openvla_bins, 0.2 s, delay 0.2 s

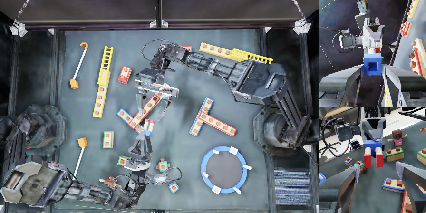R -33 29 706, -25 97 0, -92 -24 30, 53. L -50 91 700, 25 -97 2, 27 8 96, 25. Camera 853, -1 -11 -99

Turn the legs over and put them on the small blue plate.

127 138 125 127 128 129 225 128 128 128 128 128 127 0
